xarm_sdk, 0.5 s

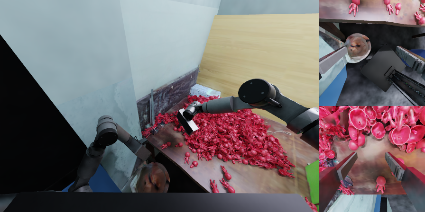R 654 -160 73, 24 10 -97, -85 -45 -26, 51. L 423 60 156, 7 -42 -91, -68 -68 26, 92. Base. Camera 141 0 720, 78 0 -63, 0 -100 0
right.set_servo_cartesian([653.9, -160.3, 72.7, -165.0, -1.5, -62.6])
right.set_gripper_position(474)
left.set_servo_cartesian([423.1, 60.4, 156.1, 163.8, -19.5, -39.7])
left.set_gripper_position(850)
base.move(0.0, 0.0, 0.0)

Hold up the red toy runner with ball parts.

right.set_servo_cartesian([597.8, -157.6, 82.7, -176.0, -0.3, -68.0])
right.set_gripper_position(477)
left.set_servo_cartesian([423.0, 60.6, 156.0, 163.9, -19.4, -39.7])
base.move(0.0, -0.1, 0.0)
